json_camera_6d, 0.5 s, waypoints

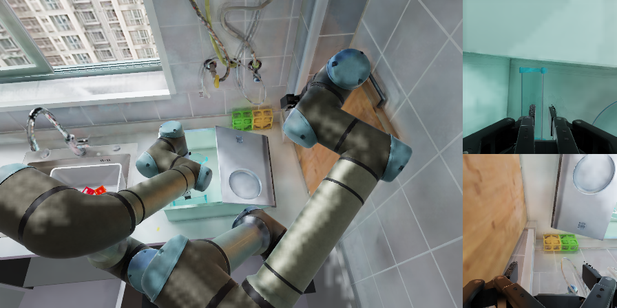R 210 -141 831, -3 6 100, -100 7 -4, 88. L -171 157 1102, 7 75 65, -14 -64 75, 20. Camera 1266, -2 -54 -84
{"right": {"position": [0.210, -0.141, 0.831], "rotation": [0.076, 0.996, -0.054, -0.996, 0.074, -0.039], "gripper": 0.088}, "left": {"position": [-0.171, 0.157, 1.102], "rotation": [-0.988, 0.143, -0.064, -0.142, -0.640, 0.755], "gripper": 0.020}}

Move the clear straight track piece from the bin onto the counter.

{"right": {"position": [0.210, -0.141, 0.831], "rotation": [0.076, 0.996, -0.054, -0.996, 0.074, -0.039], "gripper": 0.088}, "left": {"position": [-0.169, 0.179, 1.120], "rotation": [-0.989, 0.133, -0.060, -0.132, -0.639, 0.758], "gripper": 0.000}}
